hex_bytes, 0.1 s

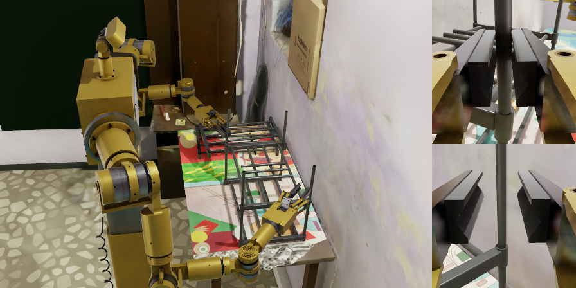R 312 1104 1323, 57 0 82, 82 0 -57, 26. L 45 1148 1758, 49 1 -87, -87 -7 -49, 11. Camera 1426, 0 56 83, 100 0 0

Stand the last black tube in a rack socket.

800800800800800800B078267E980180780F7BEFFF
